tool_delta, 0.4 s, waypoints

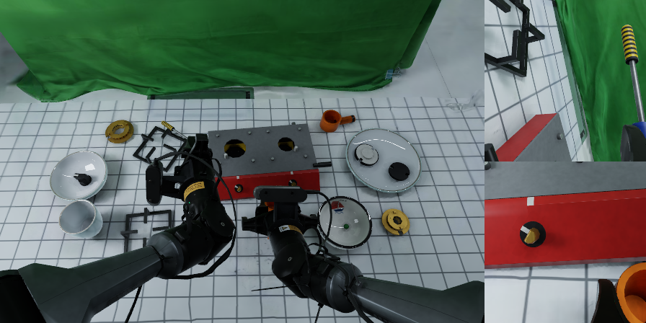R 65 626 242, -8 69 72, 100 6 6, 36. L -98 524 330, -21 33 92, 21 -90 37, 14. Camera 676, 0 87 49, 100 0 0

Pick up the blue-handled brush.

R486502523496507494464 L500500500500500500486
